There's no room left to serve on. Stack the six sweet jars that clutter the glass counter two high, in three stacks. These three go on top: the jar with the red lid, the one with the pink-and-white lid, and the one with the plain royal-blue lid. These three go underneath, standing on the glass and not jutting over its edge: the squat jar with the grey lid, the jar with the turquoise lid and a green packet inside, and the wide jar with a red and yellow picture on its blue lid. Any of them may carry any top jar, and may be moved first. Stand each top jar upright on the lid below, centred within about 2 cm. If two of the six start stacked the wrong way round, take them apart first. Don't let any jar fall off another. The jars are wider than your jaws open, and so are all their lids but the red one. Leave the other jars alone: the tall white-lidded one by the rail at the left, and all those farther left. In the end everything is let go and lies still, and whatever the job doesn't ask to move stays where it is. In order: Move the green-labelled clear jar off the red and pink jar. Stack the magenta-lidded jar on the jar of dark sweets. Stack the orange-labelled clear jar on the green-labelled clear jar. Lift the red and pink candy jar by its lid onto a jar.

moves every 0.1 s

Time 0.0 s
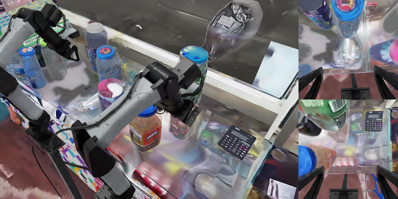C544 R524643378528588537578501437098 L408642466529588536577501436098

R503500500501501501477 L506500499499499498484
R505500500503503502477 L511499497499498497484
R513500501507507506489 L527498493497494492493
R519499502512510509500 L543496490496491487500
R528498505517514512500 L559495486494486481500
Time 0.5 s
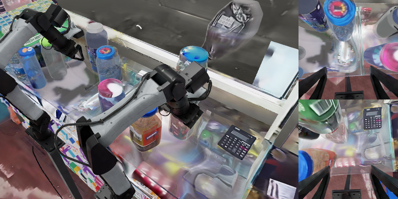C544 R529645376526589539571509431076 L418641464536586536578493438083

R532495507522517514500 L567495482491482478500
R533492508525518515500 L571495479488479476500
R533489509526518516500 L571495479487477475500
R533487512527517516500 L570495480486475475500
R533487515527517516500 L569496480485475476500
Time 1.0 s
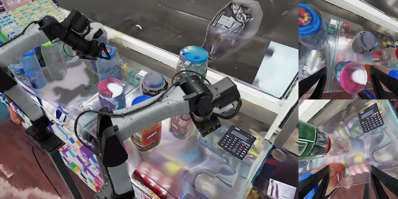C544 R543646376521582553549538421076 L447638456554576536580465452083

R532487519527516516500 L569496480485474475500
R531486522527516517500 L569496480486475475500
R528485528526515518500 L567496480486475475500
R526485532525515520500 L567497481486475475500
R522484537524513521500 L567495481486475473500
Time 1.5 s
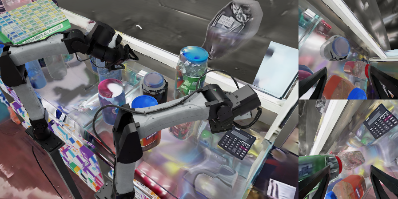C544 R559646385520567572518569430076 L481638446569560542571432481083

R519484541523513521500 L568490480487475471500
R511485542521510520500 L560484483489476471500
R504485541518507520500 L553482485490478472500
R499488531514505517500 L536482491493483478500
R499490523510503512500 L524483495495487483500
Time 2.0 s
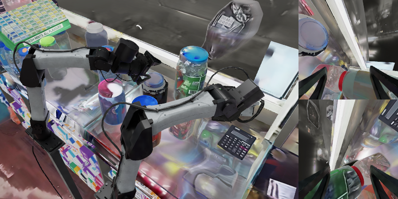C544 R564644398517555582494584445076 L505640438573544552549413504083

R498490514507502507500 L512482498497491488500
R498492509504500504500 L506481499499494491500
R498494507503499502500 L504482498500497493500
R498494506503498501500 L504483497500498494500
R498494506502498500500 L505484496500499495500
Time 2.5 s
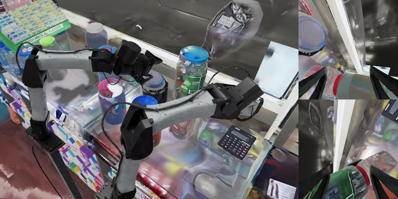C544 R564643400516553583489585448076 L506638439572541556544411509083

R498494506 L505484496500500495500
R499494505 L503489496500500497500
R500495503 L502495498
R500497501 L502498499
hold
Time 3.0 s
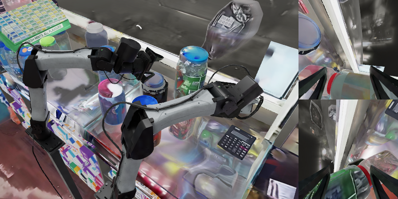C544 R564641401515552584490586449076 L507635438573538556541409509083

hold
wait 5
R499499503501500501500 L503501498500499498500
R498498505 L507501496499499497500
R494497512504501504500 L517502491498496493500
R491495518505501506500 L526503488497493489500
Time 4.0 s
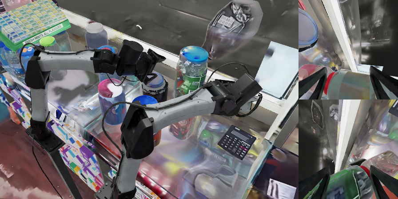C544 R563640403515550585490586451076 L510635437574536557538408509083

R485497523506502510500 L533503484496491484500
R482499525507502513500 L535504483495489482500
R482500520506502513500 L528504487495489485500
R483498514505502512500 L520503492496490487500
R484497507503502508500 L513498497497492491500
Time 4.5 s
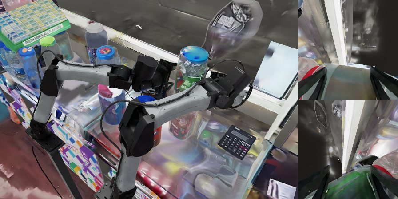C544 R560639414510544589482589458076 L525638428574524562518403516083

R483498504502502505500 L510495499499495494500
R482497502501502503500 L509496498499497497500
R482495500 L509499496
R487494497 L507502495
R490495496 L505503495
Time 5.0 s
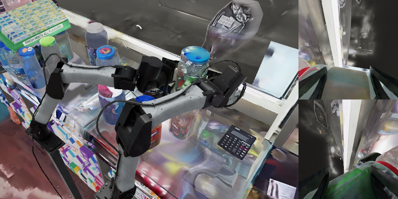C544 R556640417509543590476588460076 L527635429571521567511402518083

R490495497 L505504494
R490495497 L505504493
R490495496 L505505493
R490495497 L504505493500503501500
R491495498 L504504493500503501500
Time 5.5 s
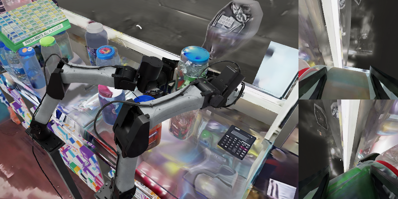C544 R556640416511544589475588460076 L527635429570520568511402518083

R492495500 L505505493500503501500
R493495501501497498500 L505505493500504501500
R493495502501497499500 L505505492500504501500
R493495502501497499500 L505505492500504501500
R483493508504491500500 L509508478499511502500
R471490513506485502500 L513512464498518502500
R458486518509480504500 L519517448496524503500
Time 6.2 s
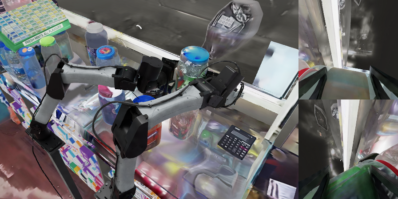C544 R555640415512545589474588460076 L527635430570520569510402519083

R444481524511474505500 L525522433495530504500
R437476525513472505500 L526519426494533503500
R430471526515469506500 L528516419494536502500
R429464526516468504500 L527505420494535500500
R428456525517468503500 L525494421494535497500
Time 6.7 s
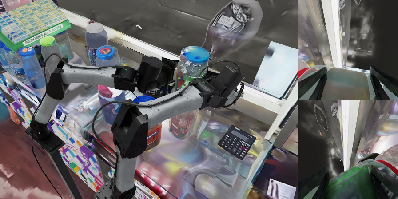C544 R555640415512544589475588460076 L527635429570520569510402518083

R429452526517468504500 L527493421494535498500
R430448526516468504500 L528492421494535499500
R430443527517468503500 L529490421494534499500
R432442528517468503500 L530492422494533499500
R432451529516468504500 L532500423494533499500
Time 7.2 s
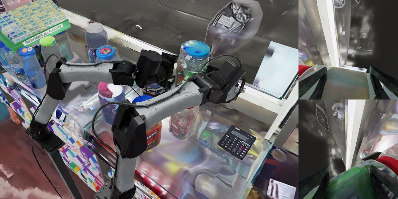C544 R555633414513543589475589461076 L527628429571520567510402518083

R433456529516468504500 L532506423494533500500
R433463530515467505500 L532513424494533501500
R433466530515467505500 L532515424494533501500
R433467530515467505500 L532516424494533501500
R433468530515468505500 L532516424494533501500
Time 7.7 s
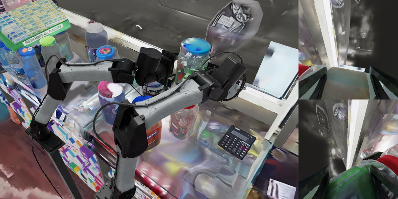C544 R555631414513543589476589461076 L527626429571519567509402518083

R433467530515468505500 L532516424494533501500
R433468530515468505500 L532517424494533501500
R433468530515468505500 L532516424494533501500
R432468530515468505500 L532516424494533501500
R433466529515468505500 L531514424494533501500
R434464528514469505500 L531512424494532501500
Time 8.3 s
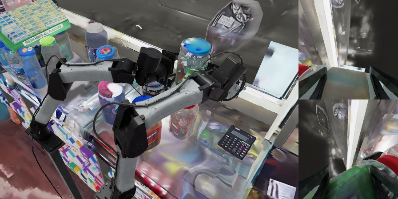C544 R555630414513543589475589461076 L527626429571520567510402518083

R432454517515470503500 L531509415494534501500
R431444507517472500500 L532508407494536501500
R433454494516475501500 L531510395494538500500
R435461484516478502500 L529511385494541500500
R435462475516482502500 L526511376494543500500
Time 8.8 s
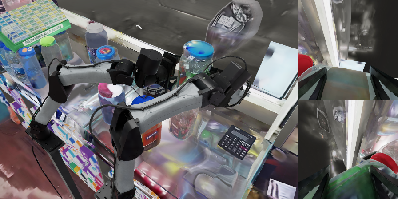C544 R556629404517544588472588462076 L529625420576520562512402518083

R437461473516483501500 L524509372494544500500
R440463475517483501500 L522511370494544500500
R443466476517484500500 L521513368494544499500
R449475479517484499500 L522521368494543500500
R455481482517484499500 L522526367494543499500
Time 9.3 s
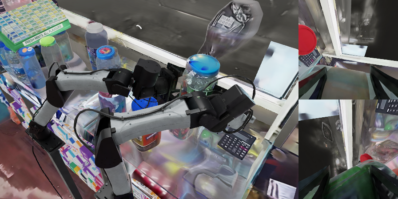C544 R555630382531543585467588467076 L531625402583520551514402516083

R461489486517483498500 L522531368494542499500
R465493490517483498500 L520534369494542500500
R469500493517484498500 L517537371494541500500
R472502495517485497500 L515537372494541499500
R475505496518486496500 L511536372494540499500
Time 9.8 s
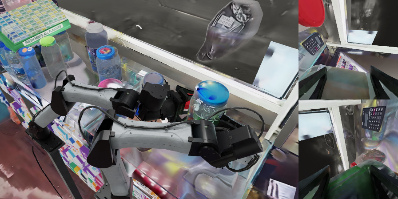C544 R560642362540544580463588471076 L538637385589520541516402514083

R477509498517487496500 L507536373494539499500
R478517500517487497500 L502545375494538500500
R480522502517487497500 L499553377494537502500
R479529509517486498500 L495555381494537502500
R479533514517485499500 L493554385494537501500
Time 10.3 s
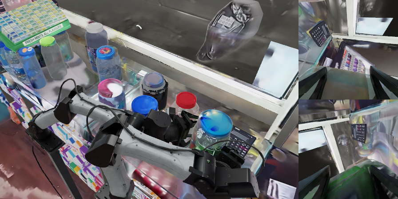C544 R563661345550544574460588475076 L543656371592520535516402513083

R477533523518484499500 L490550392495537501500
R475532529519483500500 L487545397495538501500
R472529535520483500500 L486538404495538500500
R471528538520482501500 L487533406495538500500
R469528540520482503500 L487530408495539499500
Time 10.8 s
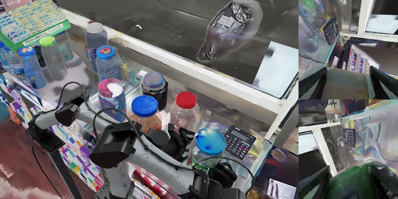C544 R562679343552544573461588475076 L543675369593519532515402514083

R468528542520481504500 L488527410496539499500
R467526543520481505500 L489522412496538499500
R467523544521481506500 L490517413496537499500
R467516543521481505500 L491510413496537499500
R466512543521482506500 L491504413496536498500
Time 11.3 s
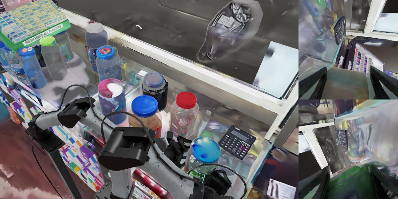C544 R561691343552544573461588474076 L542687369594519529516402514083

R466509542521482506500 L490503412496536499500
R465509542521482506500 L490504412497535499500
R467512540519483507500 L490510419498533501500
R469513537518484507500 L491516426499530502500
R472513533516486507500 L492519436500527504500
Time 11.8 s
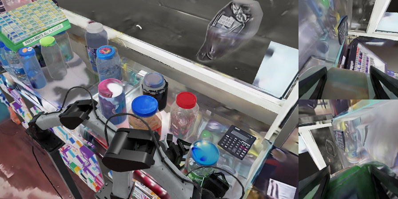C544 R561695343552544573461589475076 L542691369594519528516402514083

R474517529513488507500 L492526446501523505500
R473516529513488508500 L492525445500523505500
R473516529512488509500 L492525445500524505500
R473516528512488509500 L492525445500524506500
R473516528512488509500 L492525444500524506500
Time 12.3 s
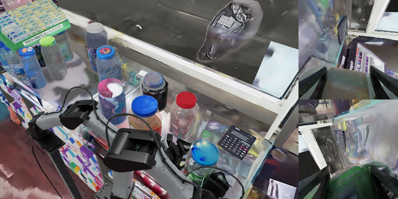C544 R561695344552543574463589475076 L543691369594518528515402513083

R473516528512488509500 L492524444500523506500
R473516528512488509500 L492524444500523506500
R473516528512488509500 L492524444500523506500
R473516528512488509500 L492524445500523506500
R485510513508493506500 L497510470500515504500
R497504498503498504500 L501495495501506503500
R501504493501500503500 L501497507502502503500
R506505489499502501500 L501498519502497502500
R508505486 L499496522502497501500
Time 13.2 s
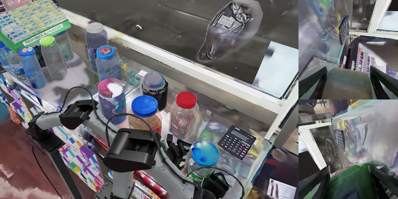C544 R561695343551544574461588474076 L542692369594520528517402513083

R510505483 L496495524502498501500
R511505483 L494497522
R511506484501501502500 L493493522
R508501480500503503500 L492471521503495499500
R507494477499505502500 L491454520505493499500
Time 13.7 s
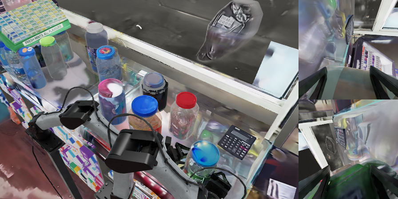C544 R561693342548543576462589474076 L540698369593525526523403509083

R504480473496506499500 L485427517509491499500
R502467470494507497500 L481405516513490499500
R499455469491506492523 L476392511517493499516
R497451469488505490523 L474386506519496499516
R489452474486503489511 L471385509521502500507
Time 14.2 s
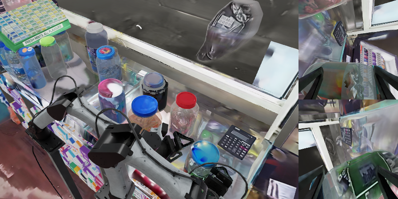C544 R556677337552544573465589471097 L533675367591528530533406489098

R484452478483502488500 L468387513522507501500
R476457486479499487500 L464396523523512502500
R470460493477496486500 L460406529522516503500
R463468505475491485500 L453427541522521505500
R459473514473488484500 L449448553523523507500
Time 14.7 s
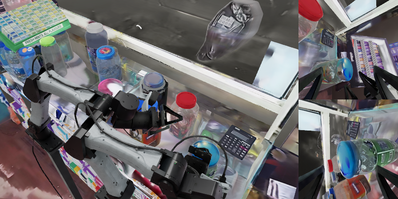C544 R539658342553549570485586451097 L518642371594528516533415458098

R458480525473483482500 L446469564524524509500
R458483533474479482500 L444479563524526509500
R460486538477476483500 L442487558523528509500
R462487540480475484500 L441491554523529508500
R465488540483474485500 L441496552523529506500
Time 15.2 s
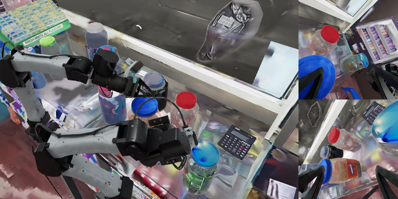C544 R517649362539553575531569435097 L499636394591542499529434431098

R468490539485475486500 L441499550522529504500
R473490538487477485500 L441501546521528503500
R476493537488480486500 L442503543520528501500
R478494537488482486500 L442504541520527498500
R479494539489483485500 L441505541520527497500
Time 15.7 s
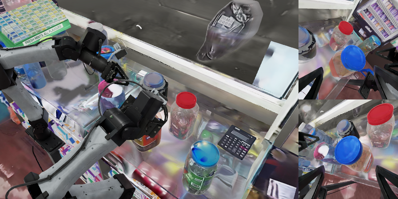C544 R491643384506555584581546464097 L474640419581555481510455411098

R483496541490486485500 L442506538519526495500
R485500544490488484500 L445504536519525492500
R486504545491491484500 L450501532519524489500
R486504546493492483500 L454500530519522488500
R486507546494492482500 L461501529518521486500
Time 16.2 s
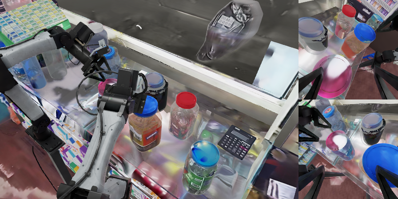C544 R472643401487560579596527495097 L453646434574559469487467406098

R486510546495492482500 L466504531518520485500
R486516546496492482500 L470510529518519485500
R485520545497492483500 L473514527518519484500
R487527544498491484500 L477521524518520484500
R490535544498491485500 L480528522517520484500
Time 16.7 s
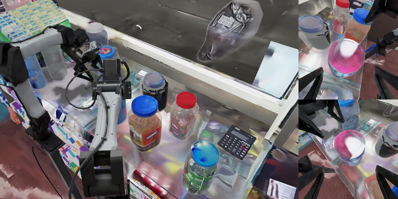C544 R457650417479564574598509520097 L441655445572556459464480409098

R498547538498492488500 L487532517516521484500
R505560531496493491500 L491535511513520485500
R511557520494497493500 L494529504510516488500
R512547513494499496500 L495522501507511491500
R515531509495503498500 L494510499504505494500
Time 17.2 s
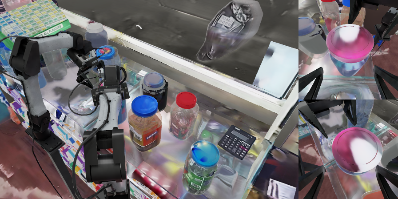C544 R453663425473564572594500535097 L441667449568552449442497419098

R516522507495505499500 L494505499501502496500
R516520507494506499500 L493503499
R516520507494507499500 L493502499
R516520507494507499500 L493502499497498500500
R516519507494507499500 L493501499497497500500
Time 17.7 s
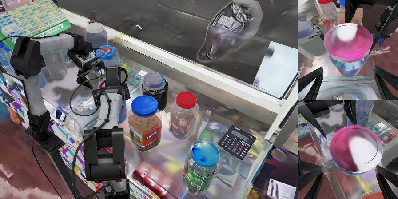C544 R454665426474565571594500535097 L440668449568551448439500420098

R514517506495506499500 L494501499498497500500
R510509503497505499500 L496499499
R507503502499504499500 L498497499
R504500501 L499496500
R503500501 L499497499
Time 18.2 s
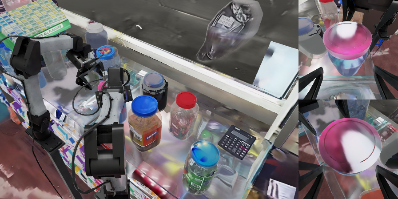C544 R457668426477568570595500531097 L439669449569550448441498419098

L499497499
L500497500
hold
hold
hold
R499497501 L504499499
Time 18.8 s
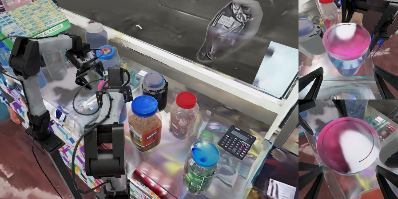C544 R457669427478568570595500530097 L439668448570550449441499419098

R498493501 L508498496
R497493504 L513498492
R496492507 L517498486
R496490508 L517499483497501502500
R496488508 L515500483496501502500
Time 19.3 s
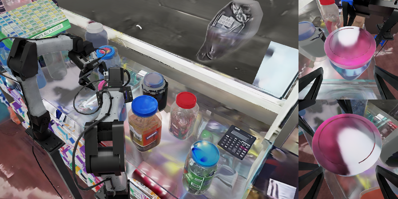C544 R458670427478570568596501529097 L444667447570551451442502419098

R496487508503499501500 L511500487496500502500
R496487507503499501500 L508501489497500502500
R496487506503499500500 L505500492
R496487505503499500500 L504500493
R496486505503499500500 L503501494
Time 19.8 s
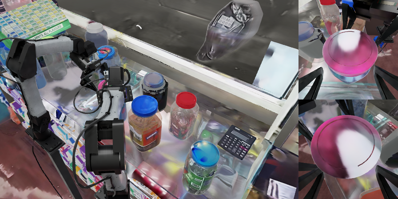C544 R458670428478570568596501529097 L446667445570551450443499418098

R496487505503499500500 L503501494
R496487504503499500500 L503501494
R496490503 L503501494
R497492502 L502501496
R499495501 L501500498
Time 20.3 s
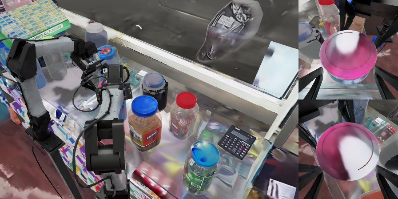C544 R457667429478568570595501530097 L446668444570551449442498419098

hold
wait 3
R499499502 L502500499
R498499505 L505500497
R496499508501499501500 L506499494499501500500
R494501510 L505498491498501499500
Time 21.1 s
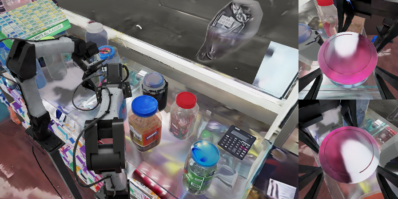C544 R456666430477567570595500530098 L448667443570551449441499419098

R490499507501497502500 L505496491497501498500
R487497504502495504500 L504494489495502497500
R480493504503492505500 L506490483493504495500
R473489505505489507500 L509487478491506493500
R470483506507487508495 L511482475490506491495
R467478507508486508495 L513478473489507489495
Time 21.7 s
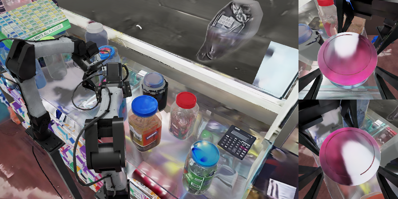C544 R456666431478567571595500530098 L448667443570551450442500419098

R467470508510486508495 L514471473489507486500
R467461509512485508505 L515464473489507484506
R466455509513485508500 L515458474490507484500
R466449509513485509500 L515451474491507483500
R466445510513485509500 L515446475492507483500
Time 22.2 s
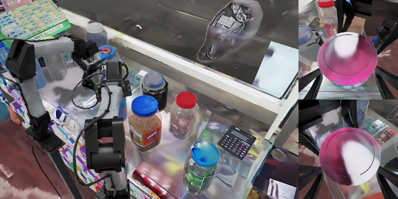C544 R456664431478568570595500530098 L448666442570550449442499419098

R466444510513485509500 L515443475492507483500
R466448510514486509500 L515447475492507483500
R466453510513485509500 L514451475492507483500
R466459509513485509500 L514457474492507484500
R466461509513485509500 L514459474492507484500
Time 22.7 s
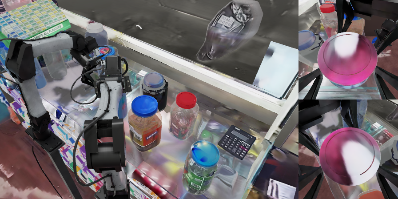C544 R456659431478568570595500530098 L448661443570550449442500419098

R466463509512485509500 L514461474492507484500
R466463509512485509500 L514461474492507484500
R466462509513485509500 L514461474492507484500
R466463509513485509500 L514461474492507484500
R466463509513485509500 L514461474492507484500
R466463509513485509500 L514461474492507484500
R467459510512485509500 L514454474492507484500
R468455511512485509500 L514447474492507484500
R471447514512482510500 L516433474492506482500
R474444517512479510500 L518423474492504481500
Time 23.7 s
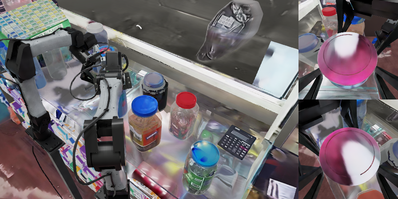C544 R457654432477567570595499531098 L449655443571550451443500418098

R478436519514475512500 L521412473491503480500
R479430518516472513500 L522404471490503480500
R479428516517471514500 L524403469488504479500
R478430514517471514500 L524406467487506478500
R478433512517472514500 L524415466484508480500
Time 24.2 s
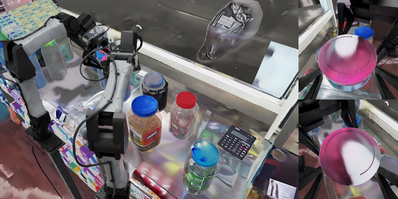C544 R463636437467561572591500542098 L454637448579547460453505412098

R476435510517472515500 L525420466482510481500
R478438509516473515500 L527426466482513481500
R479441508516474515500 L528432466481514482500
R481446509516474515500 L532439465481516484500
R483448508517474515500 L534442464482517486500
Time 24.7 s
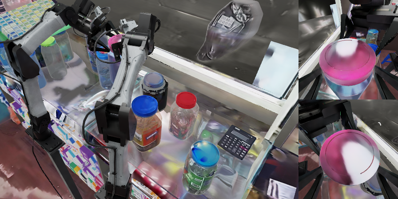C544 R474616443456548576586499550098 L464617453588534467462508408098

R489455509518475516500 L541452464484518487500
R493463510519475516500 L545461463485519488500
R492480508516476516500 L546474460486520491500
R489493506512477516500 L544484457486521493500
R491499507511477516500 L547487455488521494500
